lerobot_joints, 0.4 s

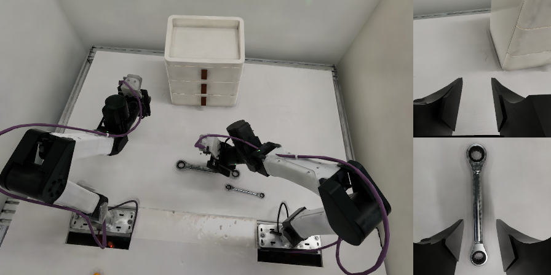R joints 39 83 38 -8 -27 -35, 208 -44 79, 11 70 -70, 99 -10 6, 49. L joints -12 86 29 45 -6 0, 409 232 151, 97 -11 -22, -11 -99 0, 41. Camera -123 -25 896, 46 2 -89, 8 -100 2
{"right_j1.pos": 39.2, "right_j2.pos": 82.6, "right_j3.pos": 38.4, "right_j4.pos": -7.6, "right_j5.pos": -26.8, "right_j6.pos": -35.0, "right_grip.pos": 54, "left_j1.pos": -12.4, "left_j2.pos": 86.0, "left_j3.pos": 28.5, "left_j4.pos": 44.8, "left_j5.pos": -5.7, "left_j6.pos": -0.4, "left_grip.pos": 45}

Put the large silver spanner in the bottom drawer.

{"right_j1.pos": 41.5, "right_j2.pos": 92.7, "right_j3.pos": 39.7, "right_j4.pos": -1.8, "right_j5.pos": -25.3, "right_j6.pos": -33.6, "right_grip.pos": 53, "left_j1.pos": -12.5, "left_j2.pos": 86.0, "left_j3.pos": 28.5, "left_j4.pos": 44.8, "left_j5.pos": -5.7, "left_j6.pos": -0.4, "left_grip.pos": 46}
